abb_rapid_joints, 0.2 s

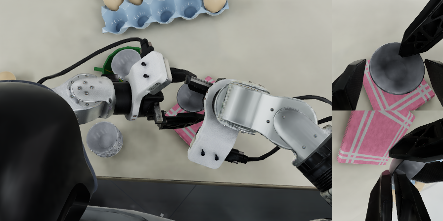R joints -37 -52 27 -29 -41 -24 67, 265 -69 80, 41 42 -81, 14 85 51, 4. L joints -46 36 -32 -21 -35 53 -23, 267 -44 80, 27 -82 -51, -94 -33 3, 68. Camera -17 -195 727, 36 27 -89, 12 -96 -24
T_ROB_R: MoveAbsJ [-36.8,-52.3,27.5,-28.6,-40.8,-24.3,67.5], vmax, fine, tool0;
T_ROB_R: g_MoveTo 3.6;
T_ROB_L: MoveAbsJ [-45.7,35.8,-31.7,-21.0,-35.3,52.6,-23.3], vmax, fine, tool0;
T_ROB_L: g_MoveTo 67.8;

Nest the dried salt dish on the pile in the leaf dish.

T_ROB_R: MoveAbsJ [-36.8,-52.4,27.4,-28.6,-40.7,-24.3,67.5], vmax, fine, tool0;
T_ROB_R: g_MoveTo 0.0;
T_ROB_L: MoveAbsJ [-46.1,35.6,-31.9,-21.6,-35.0,52.9,-22.7], vmax, fine, tool0;
T_ROB_L: g_MoveTo 68.0;
